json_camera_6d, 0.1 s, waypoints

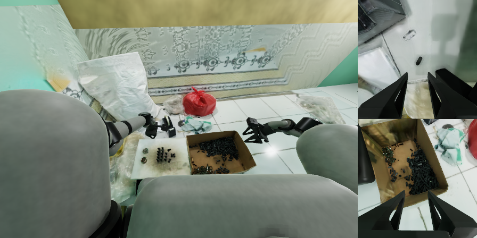R 377 104 639, -56 48 67, 20 -71 68, 49. L -181 119 814, -1 70 71, -2 71 -70, 42. Base. Camera 732, 0 -69 -72
{"right": {"position": [0.377, 0.104, 0.639], "rotation": [-0.801, -0.516, -0.303, 0.201, -0.709, 0.676], "gripper": 0.049}, "left": {"position": [-0.181, 0.119, 0.814], "rotation": [1.000, 0.022, -0.005, -0.019, 0.714, -0.700], "gripper": 0.042}, "base": [0.000, 0.000, 0.000]}

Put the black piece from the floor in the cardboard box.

{"right": {"position": [0.376, 0.104, 0.639], "rotation": [-0.801, -0.516, -0.305, 0.201, -0.711, 0.674], "gripper": 0.050}, "left": {"position": [-0.183, 0.116, 0.817], "rotation": [1.000, 0.025, -0.002, -0.019, 0.715, -0.698], "gripper": 0.042}, "base": [0.000, 0.000, 0.000]}
